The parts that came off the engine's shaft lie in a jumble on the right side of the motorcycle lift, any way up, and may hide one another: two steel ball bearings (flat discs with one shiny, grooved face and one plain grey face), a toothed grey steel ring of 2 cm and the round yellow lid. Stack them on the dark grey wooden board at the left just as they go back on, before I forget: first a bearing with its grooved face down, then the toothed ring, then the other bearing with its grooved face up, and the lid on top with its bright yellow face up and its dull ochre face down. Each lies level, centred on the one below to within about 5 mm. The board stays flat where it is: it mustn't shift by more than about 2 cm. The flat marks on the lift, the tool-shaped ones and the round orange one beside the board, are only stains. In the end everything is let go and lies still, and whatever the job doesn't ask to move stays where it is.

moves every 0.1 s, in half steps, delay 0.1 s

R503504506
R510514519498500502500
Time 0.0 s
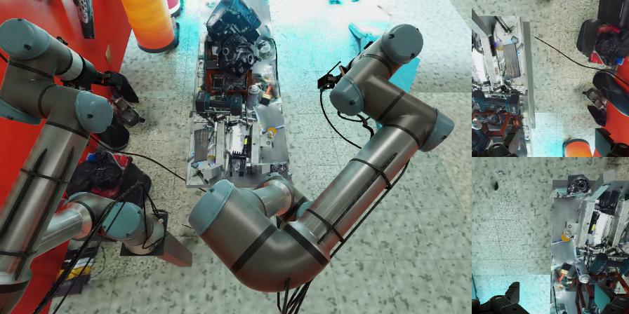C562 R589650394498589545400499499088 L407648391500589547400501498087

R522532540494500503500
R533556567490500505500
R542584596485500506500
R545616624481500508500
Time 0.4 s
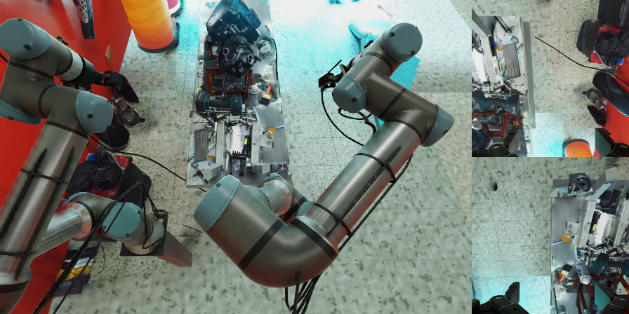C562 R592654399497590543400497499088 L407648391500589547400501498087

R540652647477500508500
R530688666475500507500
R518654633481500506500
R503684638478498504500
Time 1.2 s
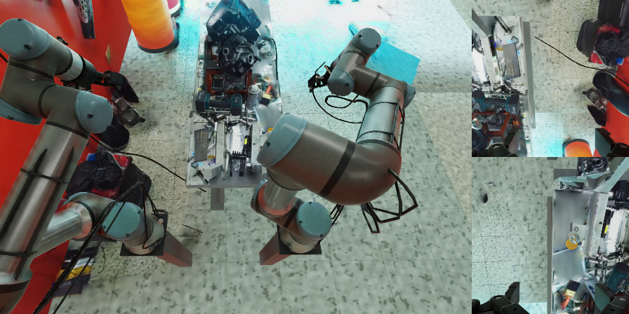C562 R595698433492597524400492499088 L407648391500589547400501498087

R451704588482500498500
R430738582479500496500
R415762569477498494500
R427714550481498496500
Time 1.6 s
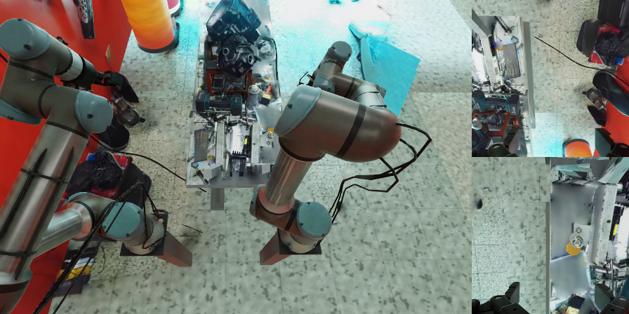C562 R589722443493598516400493500088 L407648391500589547400501498087

R414738539481498494500
R404746522481498494500
R421696514485498494500
R414706501485498494500
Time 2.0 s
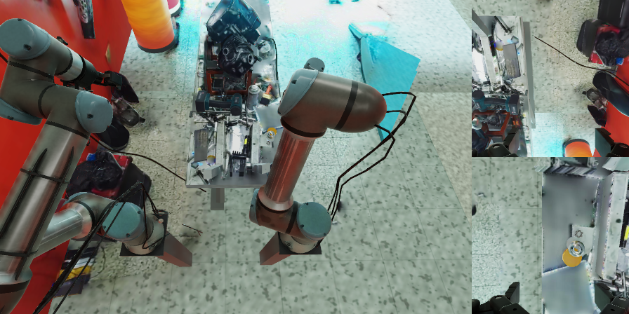C562 R578751447495600508400495499088 L407648391500589547400501498087

R414700489485498492500
R415696479487498491500
R425674474489500493500
R441634476491500495500
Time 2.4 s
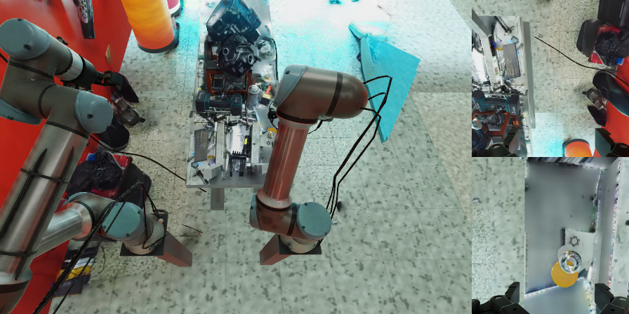C562 R569774446498600502400498499088 L407648391500589547400501498087

R462588482494500497500
R477552488
R489528493
R494512499
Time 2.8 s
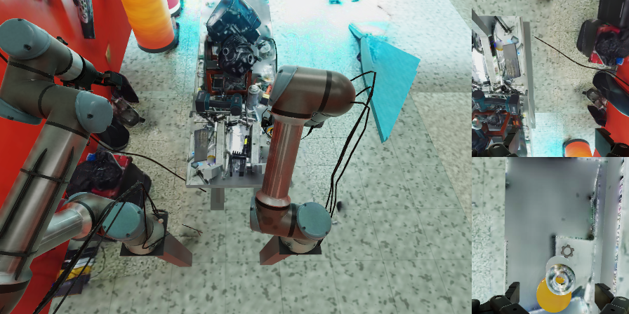C562 R564785443500600500400500499088 L407648391500589547400501498087

R498506500
hold
hold
hold
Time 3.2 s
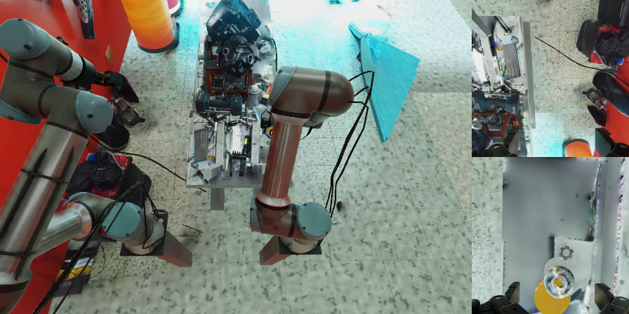C562 R564786443500600499400500499088 L407648391500589547400501498087

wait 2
R498510502506500499472
R494522501510500499472
R492532501512500501472
R490538499514500501490
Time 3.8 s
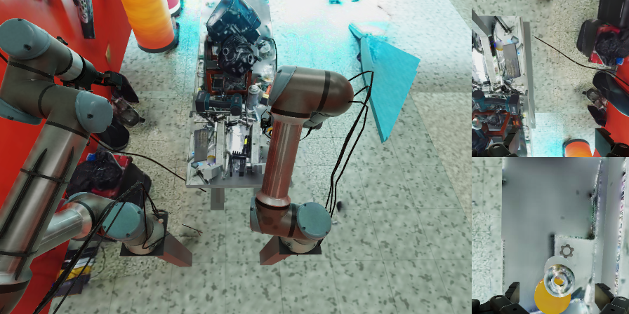C562 R563787444500600503400500499069 L407648391500589547400501498087

R492530499510500501484
R494530499508500501500
R496528498
R498526498
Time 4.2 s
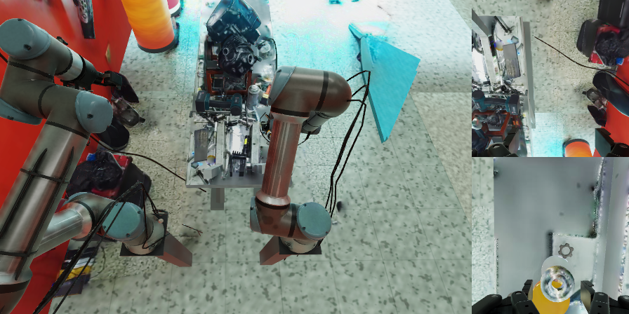C562 R563791444500600507400500499060 L407648391500589547400501498087

R498522498
R498516498
R500512498
R500506498500500500460
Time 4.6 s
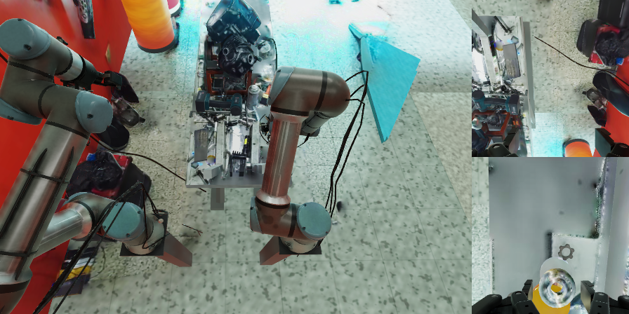C562 R562793444500600507400500499060 L407648391500589547400501498087

R500502500500500500460
R500500500500500500460
hold
R500500500498500500460
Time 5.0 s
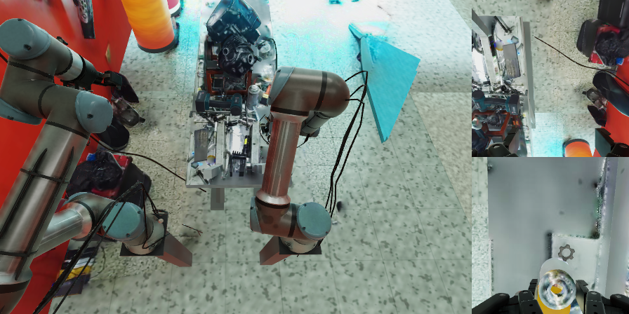C562 R562794444500600507400500499044 L407648391500589547400501498087

R500500500498500500460
R500472498490500499460
R500442496484500500460
R500442496484500500490
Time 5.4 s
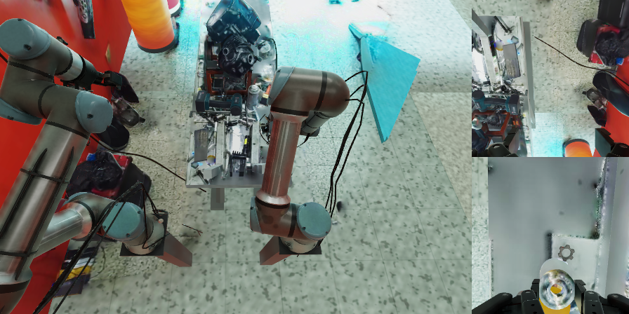C562 R562791444500600504400500499044 L407648391500589547400501498087

R500450500490500499490
R500468500494500499490
R500482500
R500490502
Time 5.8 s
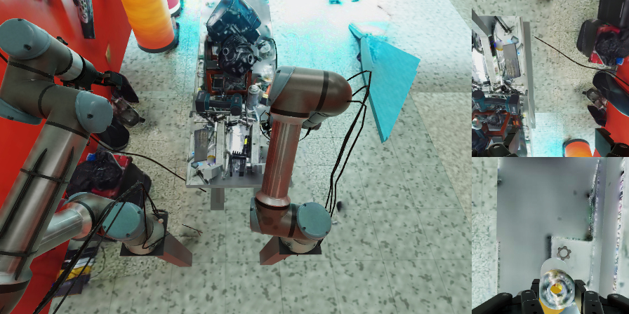C562 R562787443500600500400500499044 L407648391500589547400501498087

R500494502
R500496502
hold
hold
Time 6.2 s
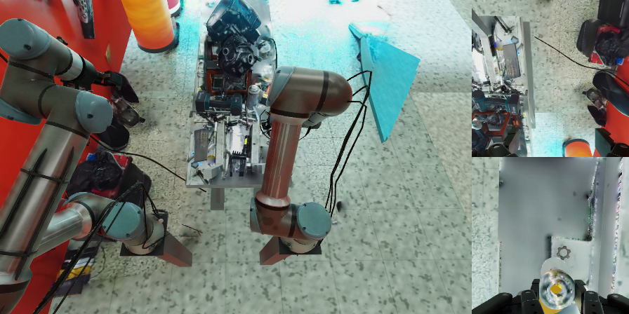C562 R562786443500600500400500499044 L407648391500589547400501498087

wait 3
R516518476
R546552421
R570580364
R574584347
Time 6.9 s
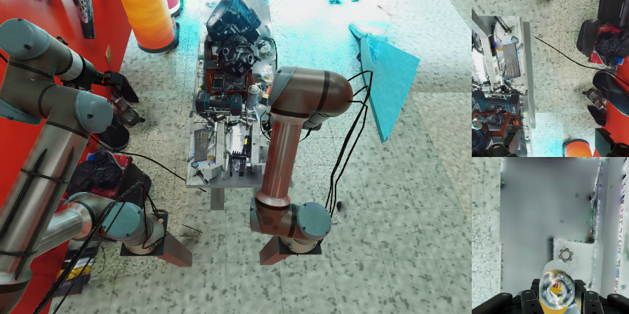C562 R567791437500600500400500499044 L407648391500589547400501498087

R557566373
R535542414
R519524450
R509512475
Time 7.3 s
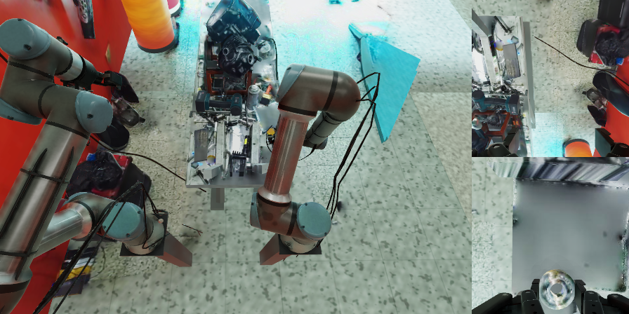C562 R572797425500600500400500499044 L407648391500589547400501498087

R505508487
R501504494
R502504496
hold
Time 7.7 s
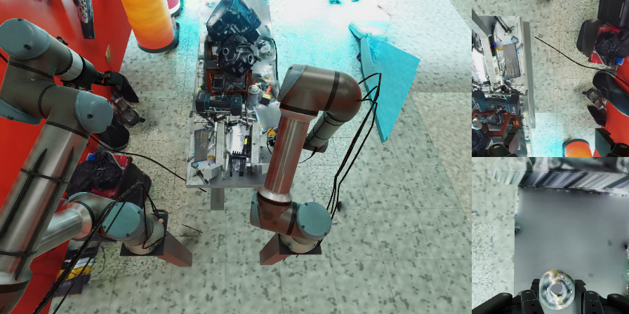C562 R573797423500600500400500499044 L407648391500589547400501498087

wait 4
R498502502
R498504502
R498508500
R498510500
R500510500
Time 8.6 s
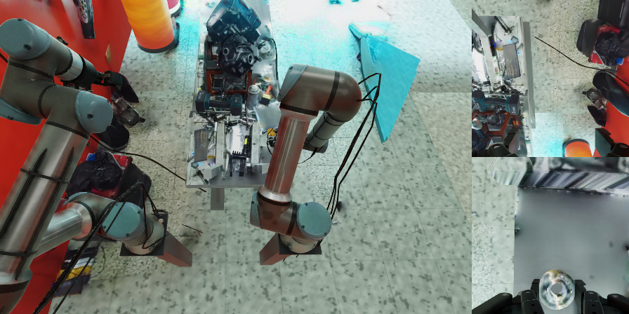C562 R573798423500600500400500499044 L407648391500589547400501498087

R500508502
R500506502
R500504502
R500502500500500500516
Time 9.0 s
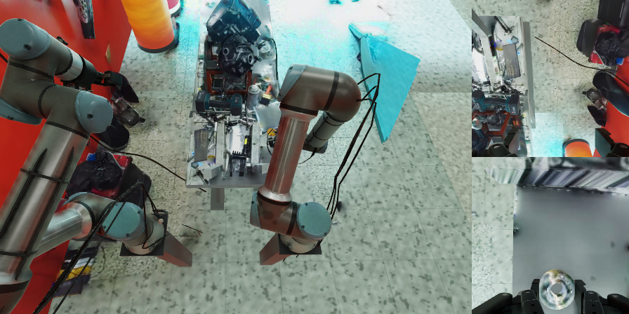C562 R573799423500600500400500499044 L407648391500589547400501498087

R500502500500500500516
R500500500500500500516
R500500500500500500516
R500500500500500500515
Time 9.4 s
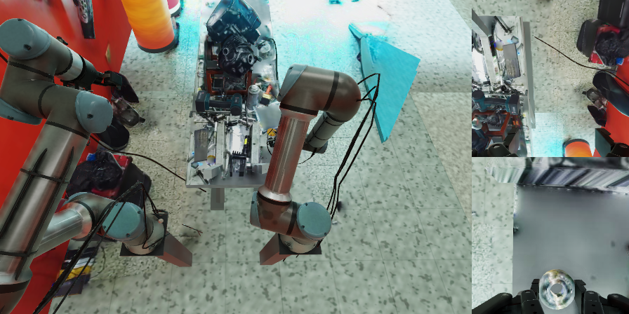C562 R573799423500600500400500499059 L407648391500589547400501498087

hold
R500474500
R500448500
R500422500
R500404500
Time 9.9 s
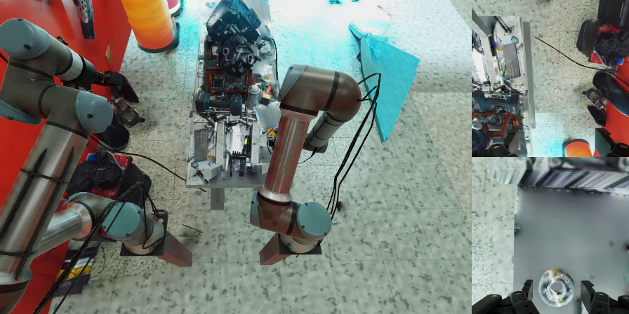C562 R573795423500600500400500499060 L407648391500589547400501498087

R500422500
R498444498
R498468498
R498482498
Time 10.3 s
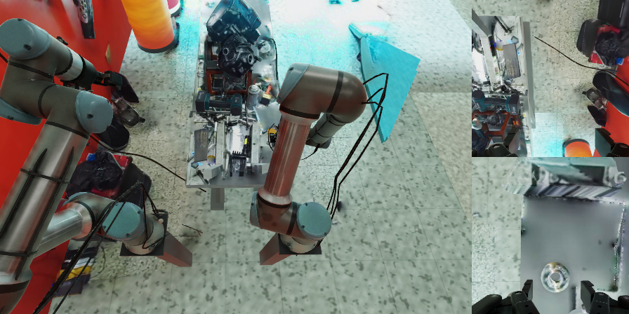C562 R573787423500600500400500499060 L407648391500589547400501498087

R500492498
R500496500
R500498500
hold
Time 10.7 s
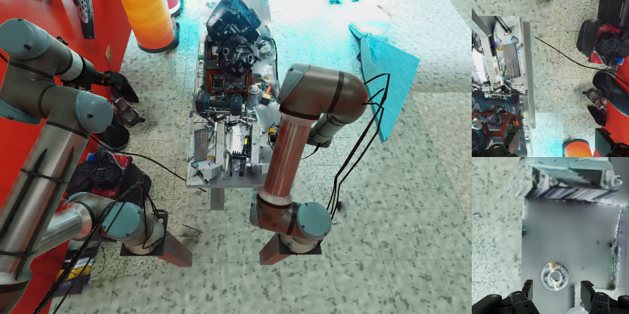C562 R573786423500600500400500499060 L407648391500589547400501498087

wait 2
R488510523500506500500
R464532576500520500500
R435556626500534500500
R426564635500536500500
R437554607500530500500
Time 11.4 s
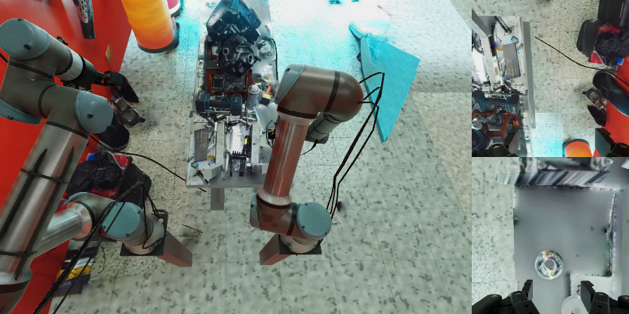C562 R568790433500600500400500508060 L407648391500589547400501498087

R457538569500520500500
R476522537500510500500
R488512517
R495508509
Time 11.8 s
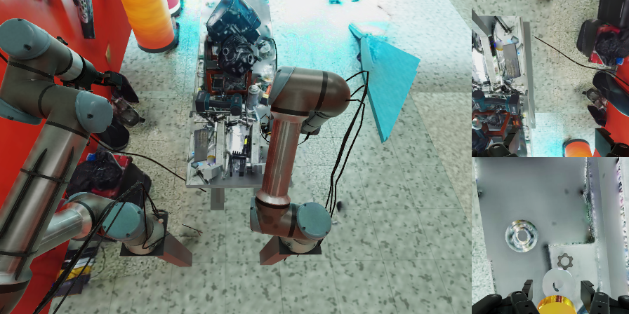C562 R563794441500600500401500516060 L407648391500589547400501498087

R496504504
R498504502
hold
hold
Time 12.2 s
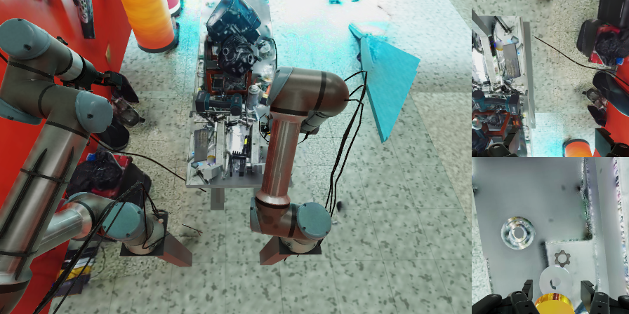C562 R562795442500600500401500516060 L407648391500589547400501498087

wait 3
R502508498
R502518498
R502526498
R502530498
R502528500
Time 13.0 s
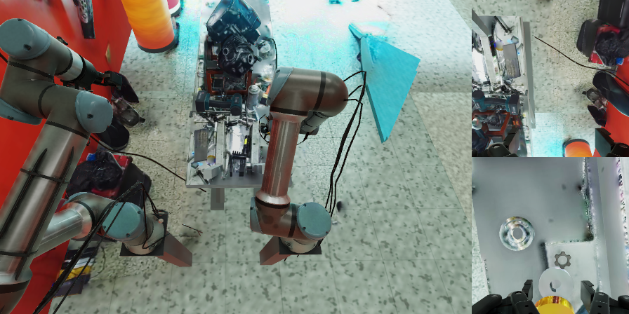C562 R562797441500600500401500516060 L407648391500589547400501498087

R502524502
R500516502
R500512502
R500506502500502500460
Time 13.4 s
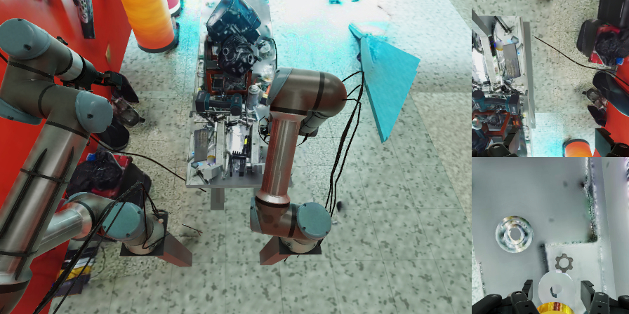C562 R562800441500600500401500516060 L407648391500589547400501498087

R500502502500502500460
R500500502500502500460
hold
R500500502500500500460
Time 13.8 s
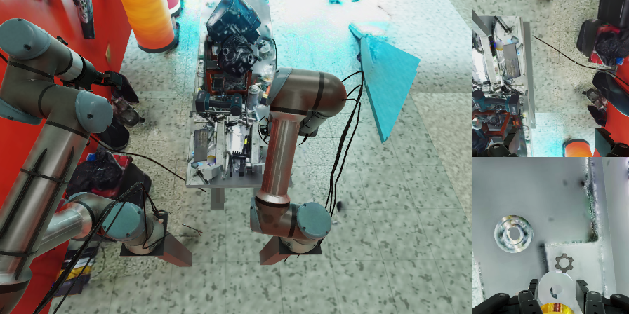C562 R563800442500600500401500516043 L407648391500589547400501498087

R500500500500500500460
R502494500500500500460
R502488500500500500460
R504484498
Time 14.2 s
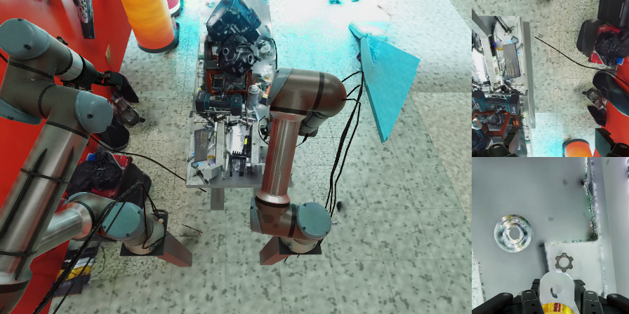C562 R563800442500600500401500516043 L407648391500589547400501498087

R503480494
R503478486
R500480478
R497476472
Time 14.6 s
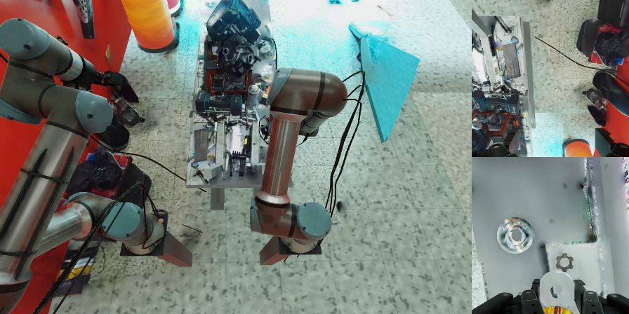C562 R563798440500600499401500516043 L407648391500589547400501498087

R495472470
R495448474
R496426478
R496400484
